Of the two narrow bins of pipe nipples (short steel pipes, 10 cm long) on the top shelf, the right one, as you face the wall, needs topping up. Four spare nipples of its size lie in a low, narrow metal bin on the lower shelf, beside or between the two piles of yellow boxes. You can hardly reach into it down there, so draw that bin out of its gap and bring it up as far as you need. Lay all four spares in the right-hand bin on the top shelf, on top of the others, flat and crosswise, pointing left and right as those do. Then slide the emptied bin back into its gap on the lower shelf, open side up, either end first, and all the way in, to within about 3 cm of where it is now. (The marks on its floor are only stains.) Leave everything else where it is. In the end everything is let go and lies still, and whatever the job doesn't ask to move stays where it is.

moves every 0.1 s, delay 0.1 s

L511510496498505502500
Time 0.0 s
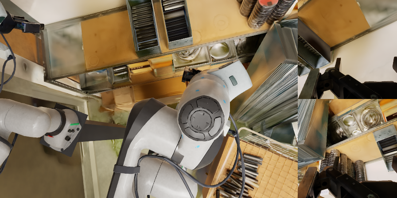C577 R520661296516588545406501533087e457617160 L364661353516589544407498538088e326618209

L521520492497509503500
L522520492497510503500
L527525490496512504492
L530526490496513504492
L534530490495515505493
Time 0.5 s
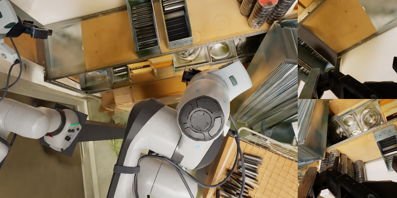C577 R520661296516588545406501533087e457617160 L370667350517591539411497546084e323617211

L529524493496512504500
L531525493496513503496
L532526493496514503495
L536530491495515503495
L530524493496512503500
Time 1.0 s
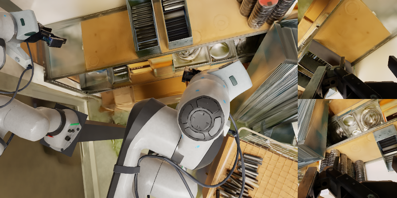C577 R520661296516588545406501533087e457617160 L380677346517594531420495560075e320613217

L532525492496513503500
L533526491495514503500
L537530489495515503500
L530524492496512502500
L531526492495513503491
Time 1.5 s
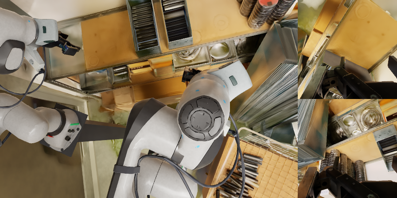C577 R520661296516588545406501533087e457617160 L391687342516596523431494572075e319607225

L532527491495514503491
L537530490494515503492
L531524493495512503500
L532526493495512503495
L533528493496514504495
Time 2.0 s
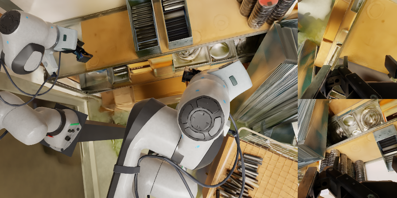C577 R520661296516588545406501533087e457617160 L400698337514598515443495582066e322600236

L536531492496515504500
L530524494496512503500
L530527494496513504500
L531529495496514504500
L533534493497516505500
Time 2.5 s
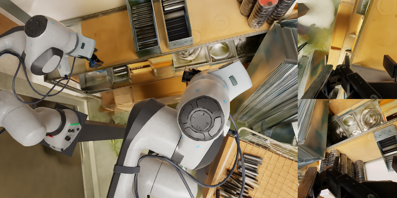C577 R520661296516588545406501533087e457617160 L409708334510599510457495590061e329595248

L528528495497512504500
L527531495498512504492
L527534495498513505492
L528538494499516506492
L523530496499513505500
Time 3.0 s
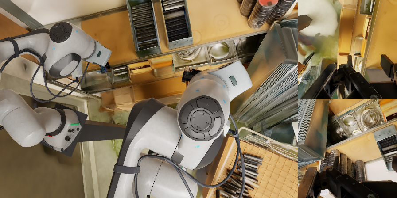C577 R520661296516588545406501533087e457617160 L417720330505600506472495596053e340591259

L521533498501513506500
L520536499502514506500
L521541498502516507500
L517533499502512505500
L517536499502512506493
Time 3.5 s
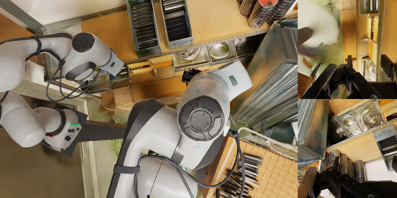C577 R520661296516588545406501533087e457617160 L423732327499600507489493599053e352591269

L516539500503513506493
L516543498504514507494
L516548497505515507500
L515552496505515507500
L515553496505514506500
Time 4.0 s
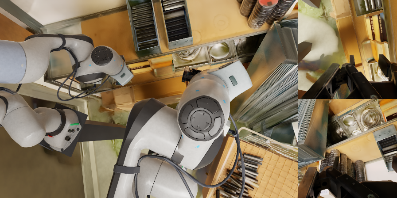C577 R520661296516588545406501533087e457617160 L426746325492599513508488599047e365595281

L513553497505514506494
L511553499506514506494
L509552501506514506495
L507552501507514506500
L505553501508515506500
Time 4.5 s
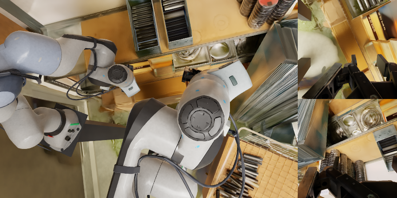C577 R520661296516588545406501533087e457617160 L428765322486597522528483595041e381604291

L504551502508514505500
L504552501508514505495
L504552501508515505495
L504551502508515505500
L502552503508515506500
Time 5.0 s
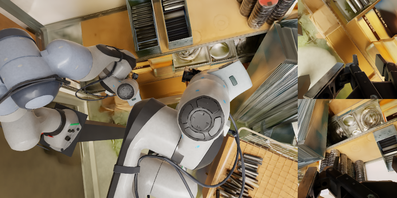C577 R520661296516588545406501533087e457617160 L427782321484593533546477586036e398617292

L501553504508515506500
L500550506509515506500
L498551507509515507500
L496551508509516507500
L496547508508515507500
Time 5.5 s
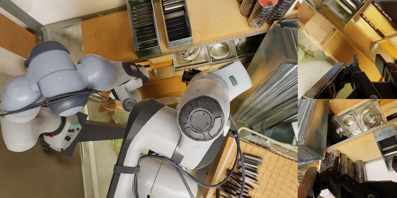C577 R520661296516588545406501533087e457617160 L425800320483588544563475574036e412633289

L494548510507515507495
L493548511507516507495
L493545512507515507500
L490545512507516507500
L488546513507516508500
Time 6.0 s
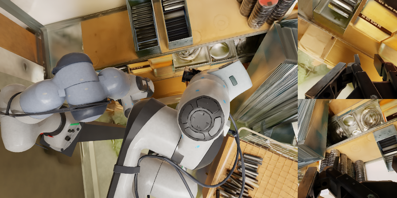C577 R520661296516588545406501533087e457617160 L421817321483583554578478559031e421650287

L488542513506516508500
L486543514506516508500
L485543516505517509500
L485540516505517510500
L483539517504517510500
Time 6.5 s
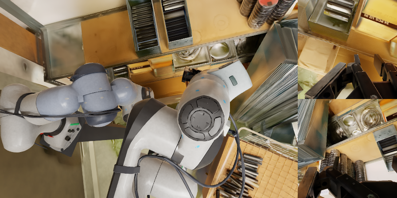C577 R520661296516588545406501533087e457617160 L414832324484577561589484543031e424667284

L484536517504516510500
L485532517503515509500
L488527515503513508500
L491522513503512506500
L494517512502510505500
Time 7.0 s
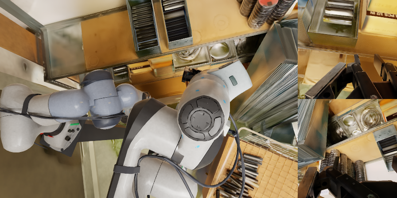C577 R520661296516588545406501533087e457617160 L407844328485573566596494529031e424681283

L496513510502509504500e497516502
L497510509502508504500
L498508509501507503500
L497508507501506503500
L496508507501506503500
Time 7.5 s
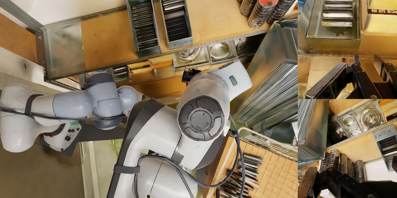C577 R520661296516588545406501533087e457617160 L404848331487572569598497521031e423687282

L496508508501505503500
L497506507500505502500e497507509
L499504506500504502500e497504509
L500502506
L500501505
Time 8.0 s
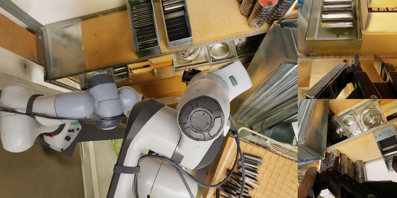C577 R520661296516588545406501533087e457617160 L403850332488571570598499517031e423690282

L500501504
L500501503
L499501502
hold
hold
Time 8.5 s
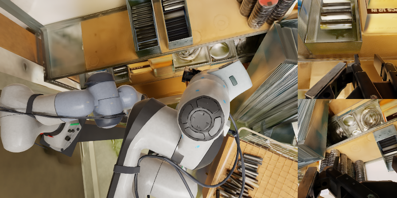C577 R520661296516588545406501533087e457617160 L403851333488571570599500516031e423690284

hold
hold
hold
hold
hold
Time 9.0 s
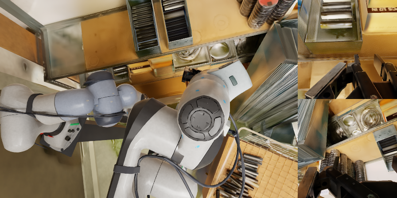C577 R520661296516588545406501533087e457617160 L403851333488571569599501516031e422690285

hold
L498500515
L496502530501499500500
L495502530
L492505537e491506527
L490507540498498500500e488507533
L491508535498498500500
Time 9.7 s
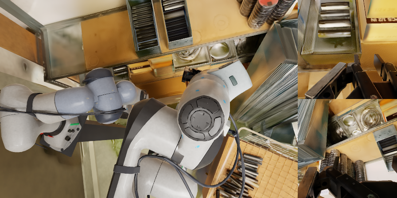C577 R520661296516588545406501533087e457617160 L402850341489570571599500515031e421691289

L490514537498497500500
L491522535498498500500
L494532528
L495539522e476535525
L497536512e478531522
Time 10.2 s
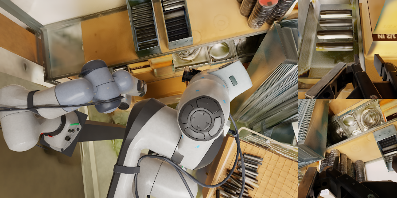C577 R520661296516588545406501533087e457617160 L399855354487569571598500518031e416695298

L498530506
L500520503
L503512501
L504507500e494504508
L504504498e495502507
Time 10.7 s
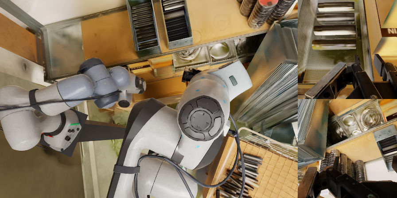C577 R520661296516588545406501533087e457617160 L398863357487570570598500518031e411702304

L502503499
L499502500
L499502501499499500469
L500501500499499500469
L500501499499500500470
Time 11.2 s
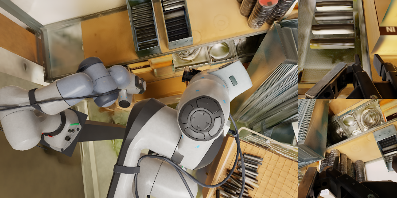C577 R520661296516588545406501533087e457617160 L399863357488570570598500518022e410703305

L500501498499500500485
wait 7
L500496498500501502496
L500492498501501503496
L500487499502502504496
L499482499503503505496
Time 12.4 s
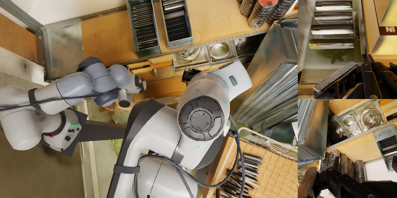C577 R520661296516588545406501533087e457617160 L399864357488571570599500517004e410703305

L499479499504503505496e507484500
L499476499505503506496e508481500
L501477493504502505496
L503477488504501503496
L505477481503500502496
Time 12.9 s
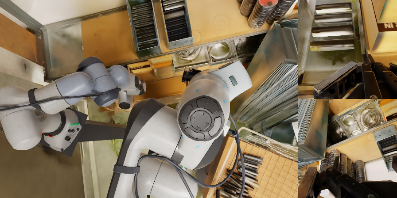C577 R520661296516588545406501533087e457617160 L399863355488569571599504513004e410703305

L505477474503499502496
L506477469503499502496
L506477466503499502496e515479487
L505477465504499502496e516480485
L503477465504498502496
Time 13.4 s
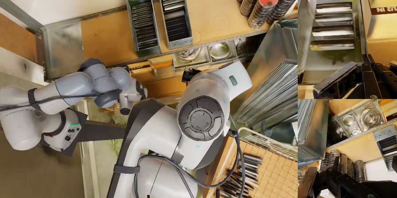C577 R520661296516588545406501533087e457617160 L402863345489569571599504512004e411702303

L502477466504498503496
L501477469504498503496
L500477478504498503496
L499477480504499503496
L498477484504499503496
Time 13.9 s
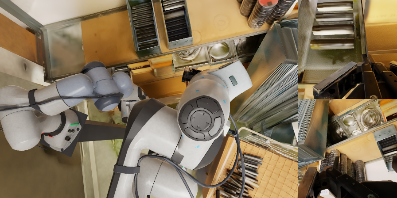C577 R520661296516588545406501533087e457617160 L404863333488570571599504513004e413701300

L497477486504499503496
L497477487504498503496
L496477491504498502496
L496477492504498502496
L496477493504498503496
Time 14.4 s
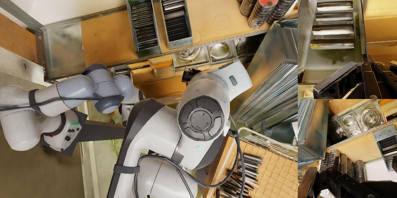C577 R520661296516588545406501533087e457617160 L405863328488570571599504512004e414701298

L496477492504498502496
L496477490504498502496
L496477491505499503496
L496476494505499503496
L495477497505499503496
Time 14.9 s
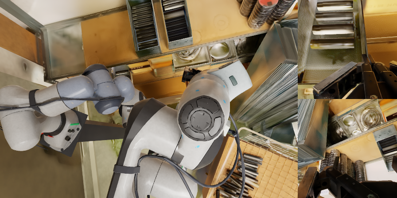C577 R520661296516588545406501533087e457617160 L406863325488570570599504513004e415701297

L494477500505499502496
L494477501504498502496
L494477502504498502496
L494478501504498502496
L493482501503499502495
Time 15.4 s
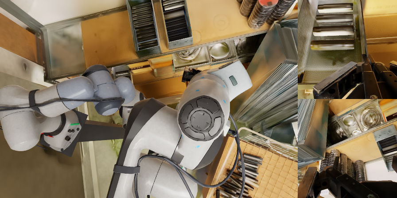C577 R520661296516588545406501533087e457617160 L407861324487569572599504514004e416700296

L492489500
L491496500
L491500503
L492502505
L495502505
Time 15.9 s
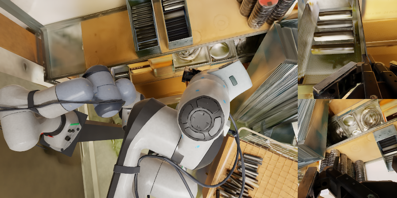C577 R520661296516588545406501533087e457617160 L406857323487567573599505513004e418696294

L498503503
L500503502
L501504501
L501504501
L501504501
L501504501
L501504501
L501504500
L501504500
L500504500
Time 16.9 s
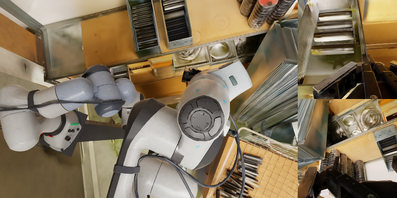C577 R520661296516588545406501533087e457617160 L405857324486567573599505514004e418696294

L500503499
L499503499
L499503498
L499509499498499499496
L500514499497498497496
L500519499496497495496
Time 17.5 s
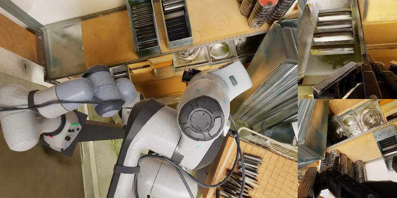C577 R520661296516588545406501533087e457617160 L405857325486567573599505515004e417697294

L500522498494497494496
L501519497495498494496
L502514497495499495496
L503509497496500495496
L504506496497500495496
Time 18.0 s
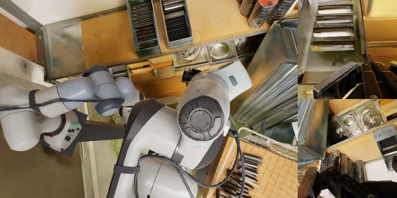C577 R520661296516588545406501533087e457617160 L404862325484568571598504518004e416700296

L504505496497501495524
L504504497497501495524
L504504497497501496523
L502503495497500498512
L501502494
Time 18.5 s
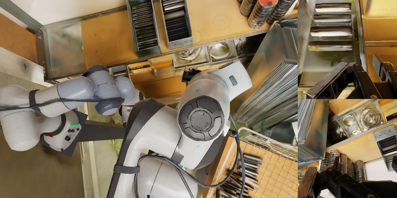C577 R520661296516588545406501533087e457617160 L405863326487570571598501517028e415701296

L501501495
L501500497
L501499498
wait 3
L498501513
L495502528501500500500
L492504542
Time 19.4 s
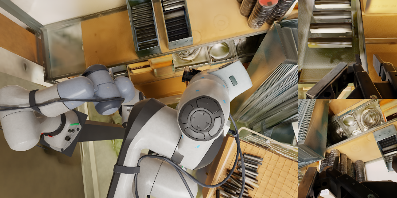C577 R520661296516588545406501533087e457617160 L405863325488571569599500517028e415701297

L491506551502500500500
L493507542
L495509541
L496511540
L497512538
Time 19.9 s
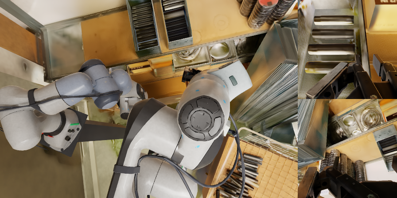C577 R520661296516588545406501533087e457617160 L401863340487570570598500518028e412701303

L496513536
L498512525
L500511514
L503510507
L505509503
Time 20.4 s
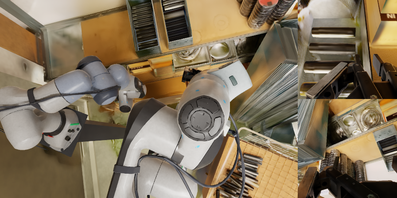C577 R520661296516588545406501533087e457617160 L399864350487570570598499519028e409702307

L505508503
L505508503
L504507503500502501472
L502505502500501501472
L501503502501501501474
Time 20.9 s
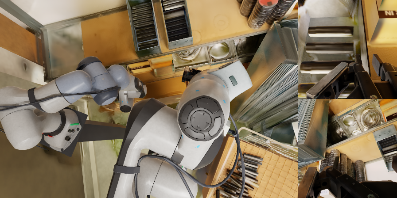C577 R520661296516588545406501533087e457617160 L400866350488570570598500518019e409704306

L500500501501500500489
L501500501e499500502
hold
L501500501501500500495
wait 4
L501492499500501502495
L501485497500502504495
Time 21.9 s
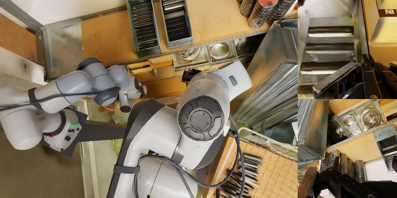C577 R520661296516588545406501533087e457617160 L400866350488570571599500517004e408705306

L503480488500502505495
L504474479500502506495
L506474465500501505495
L506474454500499504495
L504473454500499503495
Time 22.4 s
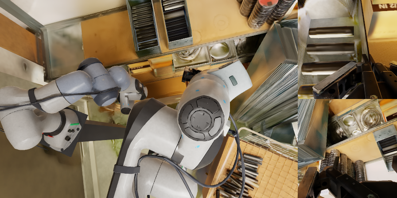C577 R520661296516588545406501533087e457617160 L402866346488569571599503514004e409704305

L502471451500499503495
L500469451501499503495
L498467455501498503495
L497465456502497503495
L497462461503497503495
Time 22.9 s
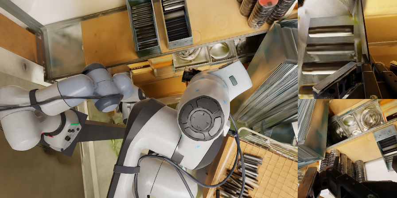C577 R520661296516588545406501533087e457617160 L406866328489571570599504512005e413704299

L496461467503497503495
L496460474503498503495
L493460484504498503495
L492460490504498503495
L491461492505498503495
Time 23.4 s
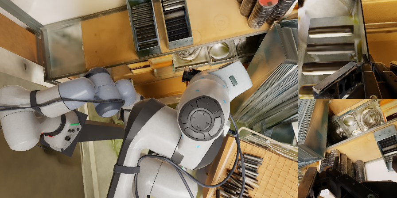C577 R520661296516588545406501533087e457617160 L409865315488572568599503513005e415703294

L491461493505498503495
L491462492504499503495
L491462492504499503495
L491462493504499503495e517468484
L491462493505498503495e517468483
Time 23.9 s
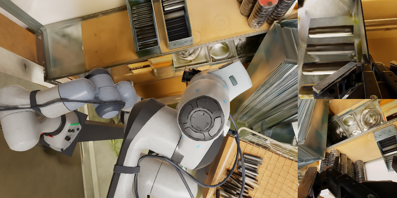C577 R520661296516588545406501533087e457617160 L409864312488572568599503513005e416702292

L491462495505499503495
L492463498504499503495
L490464501504499503495
L489464504504498503495
L488465505504498503495
